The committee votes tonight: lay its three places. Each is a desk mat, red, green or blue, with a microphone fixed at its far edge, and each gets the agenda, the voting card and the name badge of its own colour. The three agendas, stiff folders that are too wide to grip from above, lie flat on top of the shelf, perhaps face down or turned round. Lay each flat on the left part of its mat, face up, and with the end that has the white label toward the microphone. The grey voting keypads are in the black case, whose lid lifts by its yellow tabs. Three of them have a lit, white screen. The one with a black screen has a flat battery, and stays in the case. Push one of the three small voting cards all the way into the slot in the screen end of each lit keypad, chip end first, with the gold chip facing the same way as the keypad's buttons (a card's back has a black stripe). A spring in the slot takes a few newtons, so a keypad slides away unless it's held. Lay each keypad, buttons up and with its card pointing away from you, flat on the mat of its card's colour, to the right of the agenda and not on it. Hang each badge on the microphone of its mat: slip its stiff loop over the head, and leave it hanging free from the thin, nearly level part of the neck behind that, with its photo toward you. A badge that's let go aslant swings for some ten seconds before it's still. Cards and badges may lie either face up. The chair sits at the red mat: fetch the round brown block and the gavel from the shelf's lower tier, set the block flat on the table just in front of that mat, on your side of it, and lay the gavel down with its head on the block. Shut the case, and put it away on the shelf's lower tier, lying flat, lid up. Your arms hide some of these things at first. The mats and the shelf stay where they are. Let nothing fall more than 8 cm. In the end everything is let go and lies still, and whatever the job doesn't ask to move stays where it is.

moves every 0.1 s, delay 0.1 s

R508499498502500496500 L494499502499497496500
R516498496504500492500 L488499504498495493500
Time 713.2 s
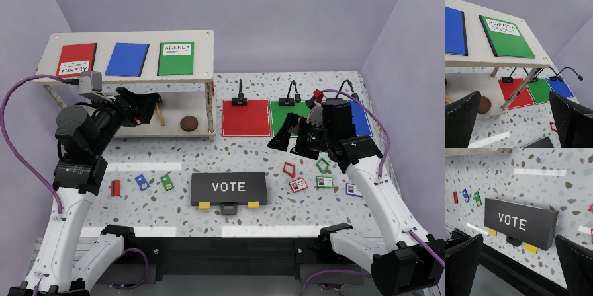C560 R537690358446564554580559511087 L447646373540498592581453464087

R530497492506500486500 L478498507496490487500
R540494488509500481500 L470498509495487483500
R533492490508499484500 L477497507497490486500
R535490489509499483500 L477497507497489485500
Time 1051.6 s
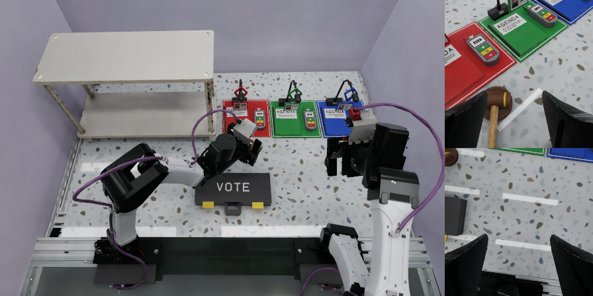C560 R576684345491568573599500513075 L523717377565527571575493434070

L489504461486482505500
L488500461488482504500
L484498460490481505500
L480499461491481505500
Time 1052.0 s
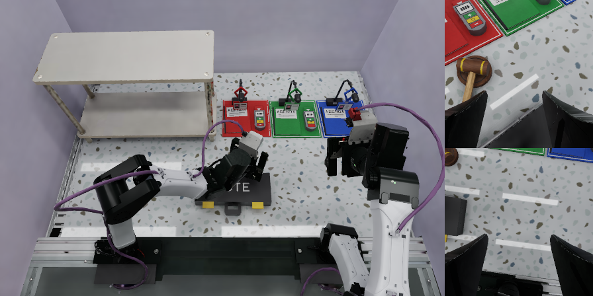C560 R576684345491568573599500513075 L523719363555539574582489444070

L477500463493480506500
L473499464495480507505
L470498464497480508505
L469496466499480508500
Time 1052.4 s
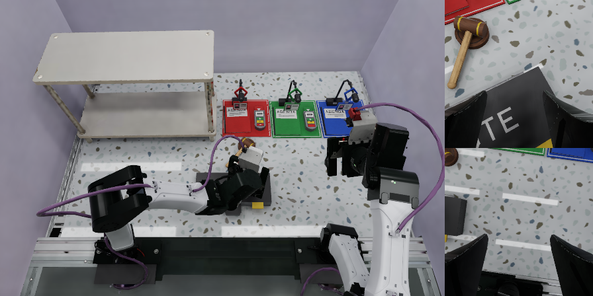C560 R576684345491568573599500513075 L518723348542548577590492456074

L467494468503480507500
L464493470505480507500
L462493473507481507500
L462492475510481506500
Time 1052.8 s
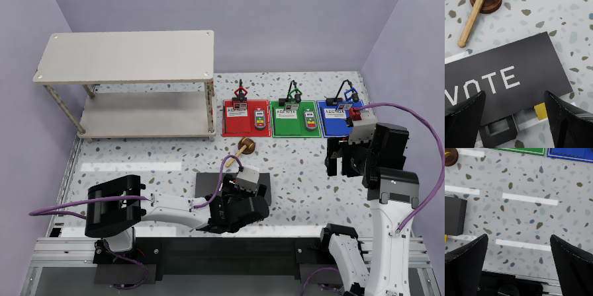C560 R576684345491568573599500513075 L511725336528551581595499468074

L464492479513482505500
L467493484513484505500
L472500489513485505500
L476502494513485503500
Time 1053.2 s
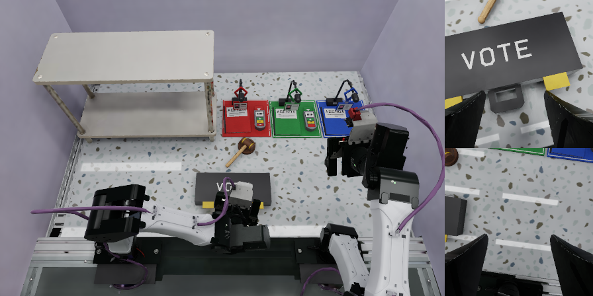C560 R576684345491568573599500513075 L505725327517546587598502479074

L482501496513487501500
L485498498512489501500
L487495501510492500500
L490494503509493500500
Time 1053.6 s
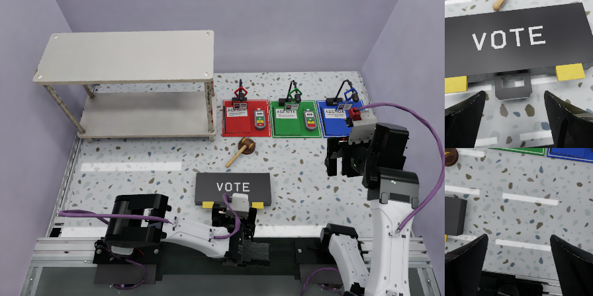C560 R576684345491568573599500513075 L502729324508542591600501491074

L493495504509494500500
L496496503508495501500
L496497502508496501500
L495494503507497502500
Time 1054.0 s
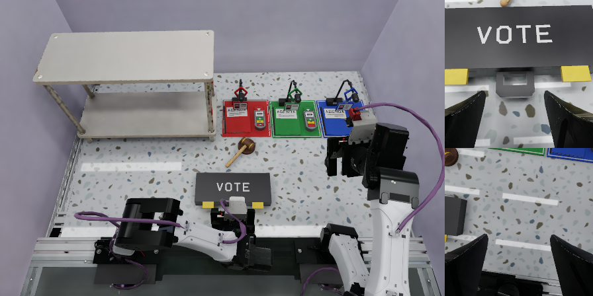C560 R576684345491568573599500513075 L501732324503540592600498497074

L495491503507499503500
L496489504507500504500
L496489504507501505500
L497489504507501505500
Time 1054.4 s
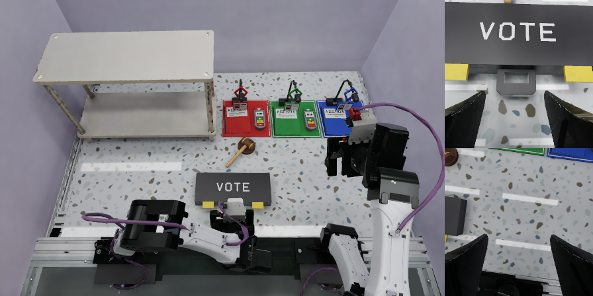C560 R576684345490568573599500513075 L501732323502539592600496500074

L497489504506502505500
L496490504505502505500
L495493503504501505500
L496495502502501504500
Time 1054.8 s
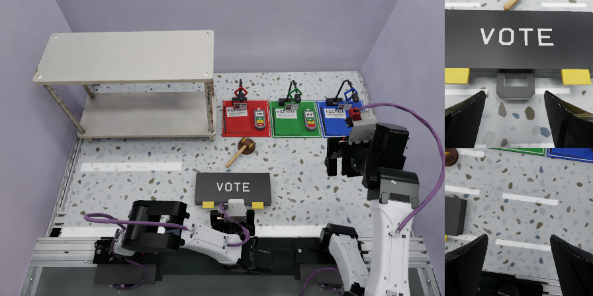C560 R576684345490568573599500513075 L501730324502535594600498499074

L497497501
hold
hold
hold
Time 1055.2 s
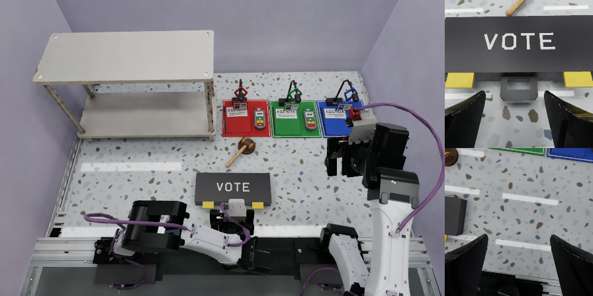C560 R576684345490568573599500513075 L500729325502534594600500498074

L501506503
L502511506
L503516509
L502519511
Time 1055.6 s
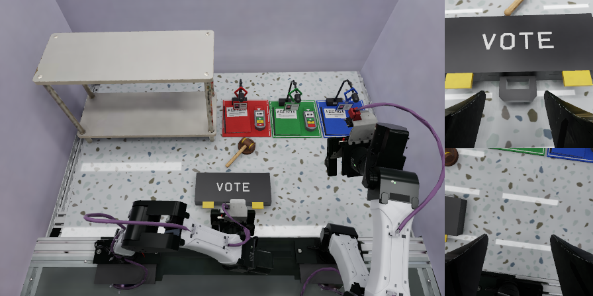C560 R576684345490568573599500513075 L502730324503534594600500496074

L500521512
L499518512
L499516512
L499515511
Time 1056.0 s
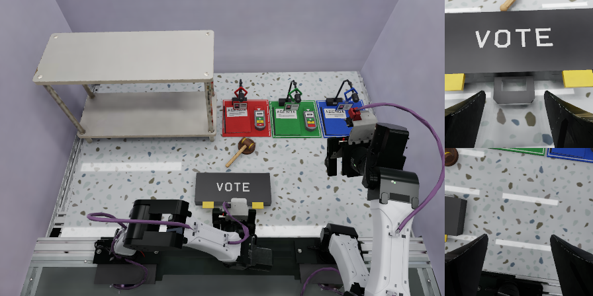C560 R576684345490568573599500513075 L502733326504535594600500496074

L498514512
L498513511
L497512511
L497512512
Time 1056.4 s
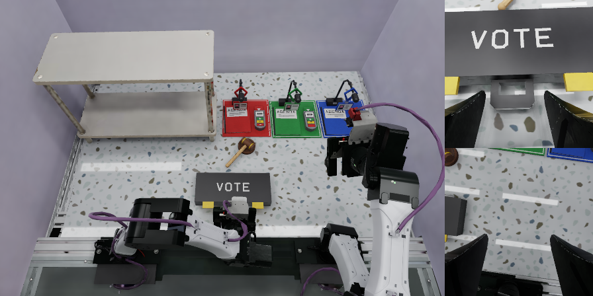C560 R576684345490568573599500513075 L503735328504535594600500496074

L496511510
L496509509
L497507507
L496507506
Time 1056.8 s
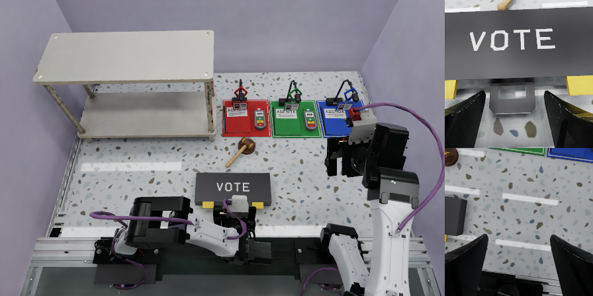C560 R576684345490568573599500513075 L503736329504535594600501496074

L496507506
L495507506
L496507505
L497505503
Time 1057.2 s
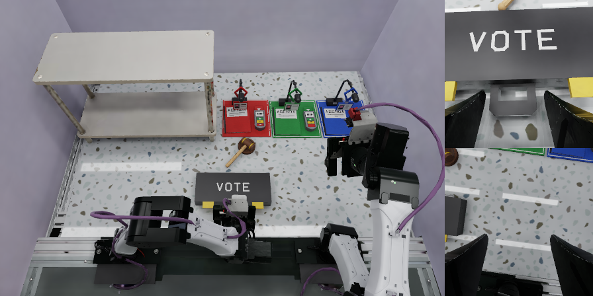C560 R576684345490568573599500513075 L502737330503535594600501497074

L500502501
hold
hold
hold
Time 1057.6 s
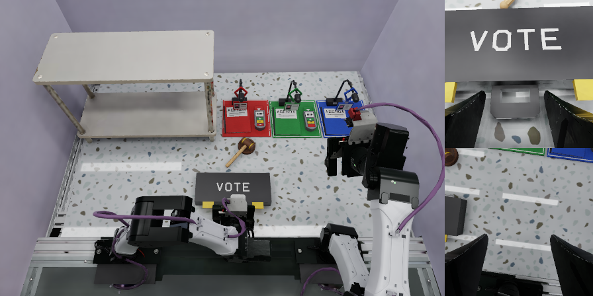C560 R576684345490567573599500513075 L502738331502535594600501497074

hold
L500499500500500500460
L500500500500500500460
L500500500500500500460
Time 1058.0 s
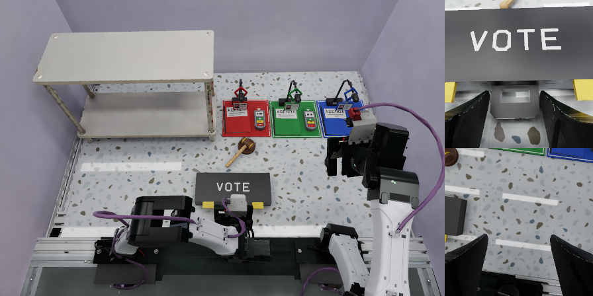C560 R576684345490567573599500513075 L502738331502535594600501497054

L500500500500500500460
L500499500500500500460
L500499500500500500460
L500493500
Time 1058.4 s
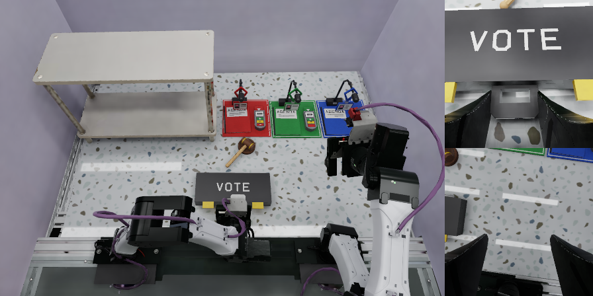C560 R576684345490567573599500513075 L502738331502535594600501497054

L501487500
L501474500
L501461500
L498447501501500501490
L497435503501501500490
L486432509503502503490
L474434514504503507490
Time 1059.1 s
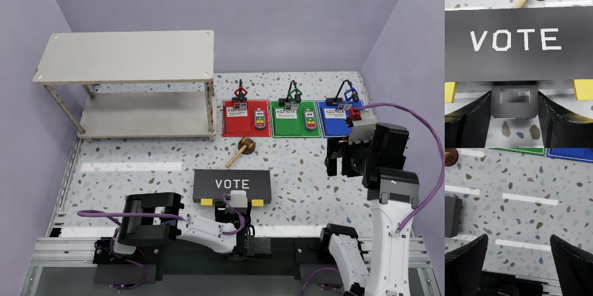C560 R576684345490567573599500513075 L500727331502536593600502497054

L461440519504503510490
L452447522504502513490
L450455523503501512490
L455460522503500510490
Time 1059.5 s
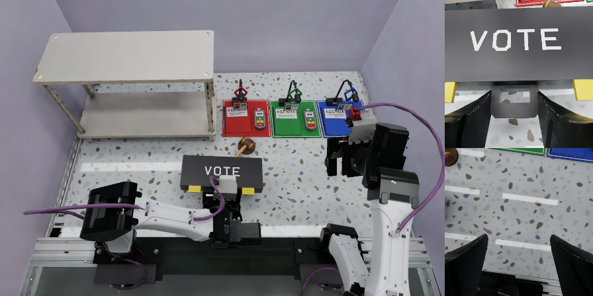C560 R576684345490567573599500513075 L489712336501536593600508496054

L463467518502500508490
L465472517501499505490
L464474518499498503490
L466478517
